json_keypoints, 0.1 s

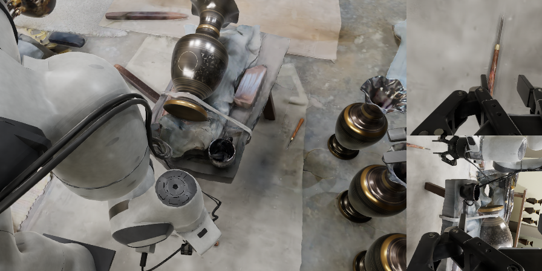R 300 -302 470, -12 90 -42, -9 41 91, 86. L 167 22 96, 1 -4 -100, 99 14 0, 41. Camera 3 -46 899, 51 11 -86, 22 -98 0
{"right": {"points": [315.0, -410.0, 520.3, 305.4, -324.0, 421.8, 295.4, -280.4, 517.6]}, "left": {"points": [166.0, 27.5, 215.5, 197.2, 26.4, 95.7, 136.6, 18.0, 95.6]}}

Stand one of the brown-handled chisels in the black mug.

{"right": {"points": [314.9, -409.9, 520.5, 305.2, -323.7, 422.4, 295.3, -280.4, 517.3]}, "left": {"points": [164.9, 30.6, 204.6, 198.7, 27.3, 84.9, 132.7, 21.0, 84.7]}}
